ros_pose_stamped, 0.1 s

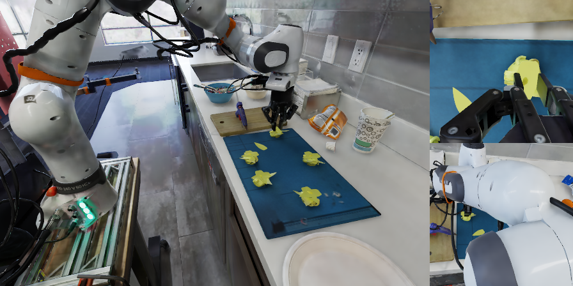R 669 111 45, 0 0 -100, 100 -3 0, 24. Camera 289 -535 451, 17 82 -55, 97 -22 -4
pose: {position: {x: 0.6692, y: 0.1111, z: 0.0446}, orientation: {x: 0.719, y: 0.695, z: 0.000, w: 0.001}}
gripper: {position: 0.0240}

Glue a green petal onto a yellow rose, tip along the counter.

pose: {position: {x: 0.6678, y: 0.1104, z: 0.0455}, orientation: {x: 0.719, y: 0.695, z: -0.001, w: 0.000}}
gripper: {position: 0.0003}
